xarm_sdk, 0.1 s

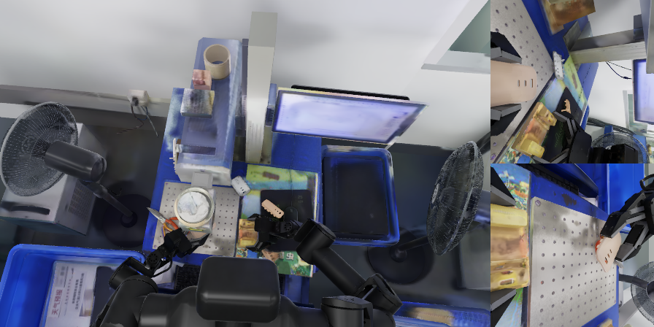R 289 -10 27, -3 77 -64, 100 4 0, 95. L 280 155 83, 66 -65 -38, -70 -71 0, 52. Camera 50 -12 1362, 36 2 -93, 9 -100 1
right.set_servo_cartesian([289.1, -10.2, 27.5, -180.0, -50.3, 92.1])
right.set_gripper_position(758)
left.set_servo_cartesian([279.7, 154.7, 83.3, 179.9, -67.9, -44.4])
left.set_gripper_position(413)

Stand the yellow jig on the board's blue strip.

right.set_servo_cartesian([289.1, -10.2, 27.5, -179.9, -50.2, 91.9])
right.set_gripper_position(475)
left.set_servo_cartesian([279.6, 154.5, 83.2, 179.9, -67.9, -44.4])
left.set_gripper_position(82)
